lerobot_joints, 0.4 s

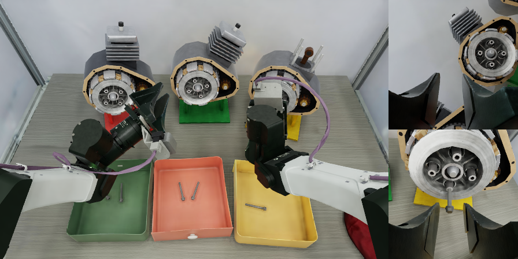R joints 27 103 57 30 46 -5, 470 -202 152, 92 -33 -20, -27 -92 29, 32. L joints -21 105 46 74 30 66, 450 79 247, 61 -76 23, -9 -35 -93, 31. Camera 4 0 709, 60 1 -80, 2 -100 0
{"right_j1.pos": 26.9, "right_j2.pos": 103.3, "right_j3.pos": 56.6, "right_j4.pos": 30.4, "right_j5.pos": 45.8, "right_j6.pos": -4.9, "right_grip.pos": 34, "left_j1.pos": -21.1, "left_j2.pos": 104.9, "left_j3.pos": 46.1, "left_j4.pos": 73.8, "left_j5.pos": 29.7, "left_j6.pos": 66.1, "left_grip.pos": 34}

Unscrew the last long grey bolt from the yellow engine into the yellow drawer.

{"right_j1.pos": 26.8, "right_j2.pos": 103.5, "right_j3.pos": 56.4, "right_j4.pos": 31.6, "right_j5.pos": 44.2, "right_j6.pos": -5.2, "right_grip.pos": 34, "left_j1.pos": -21.1, "left_j2.pos": 104.9, "left_j3.pos": 46.1, "left_j4.pos": 73.8, "left_j5.pos": 29.7, "left_j6.pos": 66.1, "left_grip.pos": 34}
